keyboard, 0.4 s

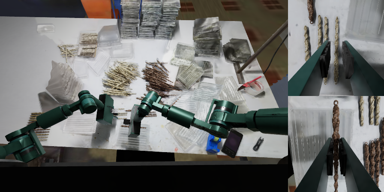R -84 808 213, -27 96 3, 8 0 100, 9. L -185 823 281, 28 96 0, 3 0 -100, 18. Base. Camera 874, -1 89 46, 100 1 0

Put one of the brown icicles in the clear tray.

R> d1 f9 w2 e1 x9 L> d1 f10 s1 x3
